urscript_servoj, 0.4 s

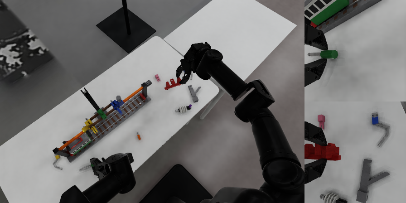R joints 139 -132 -149 -53 -161 -11 -79, 524 -479 105, 11 23 -97, -92 38 -2, 27. L joints -81 11 -131 -94 42 74 -1, 506 179 28, 52 31 -80, -83 40 -38, 17. Camera 242 6 1053, 28 -27 -92, -69 -72 0
servoj([2.4186, -2.3026, -2.6063, -0.9270, -2.8084, -0.1902, -1.3843]) # right
rq_move(174) # right
servoj([-1.4195, 0.1926, -2.2813, -1.6367, 0.7367, 1.2978, -0.0107]) # left
rq_move(205) # left

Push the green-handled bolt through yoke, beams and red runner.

rq_move(255) # right
servoj([-1.4887, 0.2206, -2.2473, -1.7444, 0.7748, 1.3592, -0.0093]) # left
rq_move(255) # left
